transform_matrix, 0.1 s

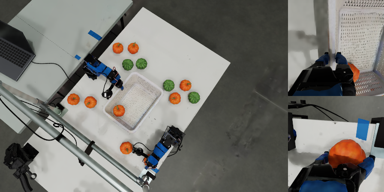R -184 -323 37, 24 1 -97, -96 -12 -24, 74. L 13 93 98, 1 -22 -98, 5 -97 22, 14. Camera -167 -240 1282, 19 16 -97, 64 -77 0
right matrix: 0.115 -0.964 0.241 -0.184 -0.993 -0.116 0.010 -0.323 0.018 -0.240 -0.971 0.037; gripper: 0.074
left matrix: 0.999 0.052 0.011 0.013 0.053 -0.974 -0.220 0.093 -0.001 0.220 -0.976 0.098; gripper: 0.014

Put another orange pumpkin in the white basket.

right matrix: 0.090 -0.975 0.204 -0.193 -0.996 -0.091 0.004 -0.306 0.014 -0.204 -0.979 0.077; gripper: 0.034
left matrix: 0.999 0.052 0.011 0.013 0.053 -0.974 -0.221 0.093 -0.001 0.221 -0.975 0.098; gripper: 0.000
